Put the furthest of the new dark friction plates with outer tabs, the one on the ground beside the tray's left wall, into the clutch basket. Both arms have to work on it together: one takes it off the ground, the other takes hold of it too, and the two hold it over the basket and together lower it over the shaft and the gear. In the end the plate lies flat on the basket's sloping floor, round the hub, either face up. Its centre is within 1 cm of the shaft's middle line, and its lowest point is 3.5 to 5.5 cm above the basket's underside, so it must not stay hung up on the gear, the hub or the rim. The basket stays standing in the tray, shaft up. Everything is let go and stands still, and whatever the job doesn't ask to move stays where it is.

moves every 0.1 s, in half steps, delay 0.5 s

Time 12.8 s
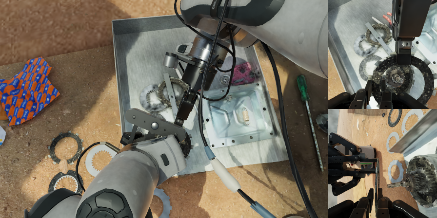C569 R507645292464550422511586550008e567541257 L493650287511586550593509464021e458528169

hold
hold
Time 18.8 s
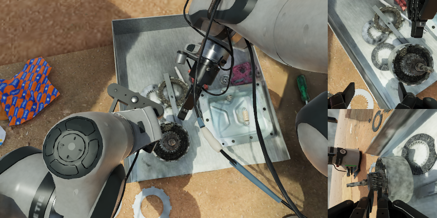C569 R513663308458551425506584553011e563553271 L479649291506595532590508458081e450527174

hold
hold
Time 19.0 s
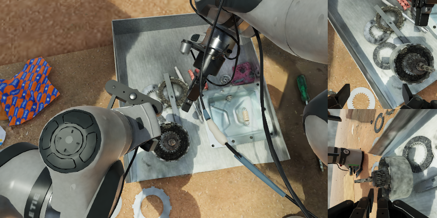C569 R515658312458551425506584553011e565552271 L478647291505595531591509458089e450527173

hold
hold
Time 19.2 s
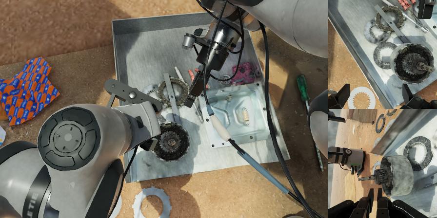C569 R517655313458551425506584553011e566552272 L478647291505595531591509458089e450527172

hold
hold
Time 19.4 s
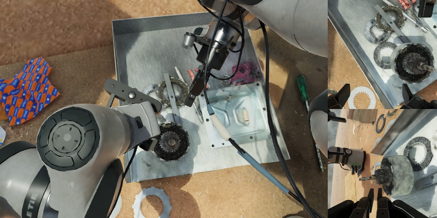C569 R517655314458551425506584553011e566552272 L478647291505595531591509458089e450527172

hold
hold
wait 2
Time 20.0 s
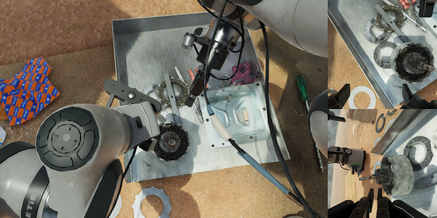C569 R517655314458551425507584553011e566552272 L478647291505595530591509458089e450527172

hold
hold
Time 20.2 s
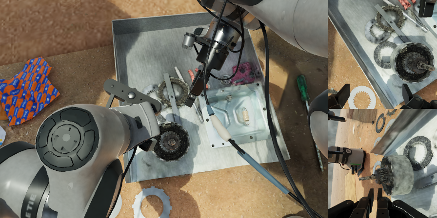C569 R517655314458551425507584553011e566552272 L478647291505595530591509458089e450527172

done
